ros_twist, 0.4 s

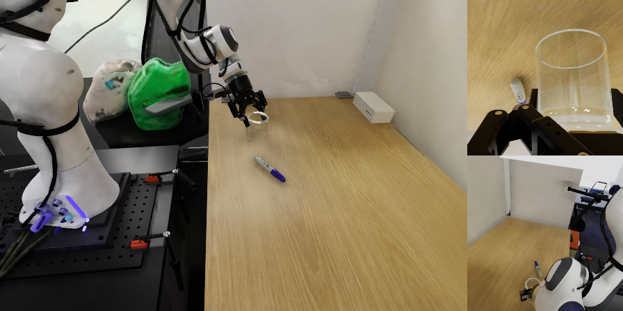R 481 276 74, 35 -58 -74, 85 52 0, 74. Camera 338 -456 529, 7 77 -63, 100 -9 -1

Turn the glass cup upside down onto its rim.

twist: {linear: {x: 0.001, y: -0.001, z: -0.012}, angular: {x: 0.00, y: 0.00, z: -0.01}}
gripper: {position: 0.035}
